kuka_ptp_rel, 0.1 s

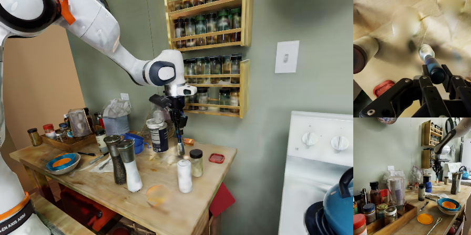R joints -22 17 5 -113 -2 131 13, 577 -187 144, -1 0 -100, 50 87 -1, 22. Camera -53 -612 467, 78 54 -32, 54 -84 -9

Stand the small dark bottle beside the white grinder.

GRIP(0.5)
